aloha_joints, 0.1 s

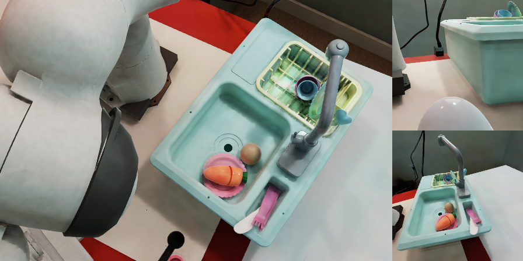R joints -56 53 -32 -115 35 77 -145, 69 -312 57, 31 92 -25, 95 -32 -3, 40. Camera 300 -257 828, -14 25 -96, 87 49 0
[-0.985, 0.919, -0.558, -2.004, 0.612, 1.336, -2.522, 0.52]

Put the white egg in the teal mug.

[-0.982, 0.909, -0.549, -1.990, 0.615, 1.343, -2.538, 0.48]
